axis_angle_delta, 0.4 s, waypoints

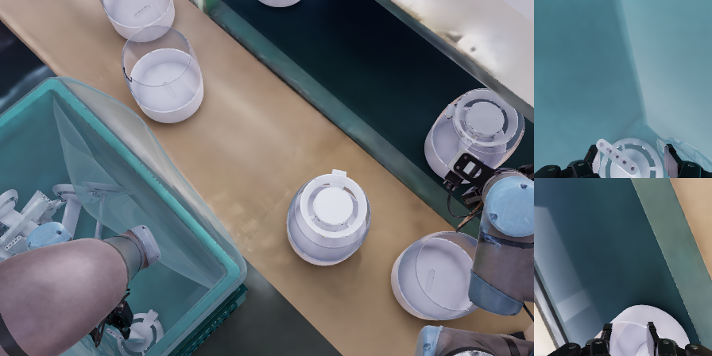R 343 -337 132, 32 -41 -85, -9 88 -46, 36. L 248 488 -144, -58 -9 -81, 14 97 -21, 68. Camera 148 156 1066, 30 -7 -95, -22 -98 0

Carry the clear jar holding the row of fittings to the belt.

right position: 0.0 0.0 0.0; gripper: 3.6
left position: 1.0 0.1 1.2; rotation: 0.83 0.02 -0.56 0.2
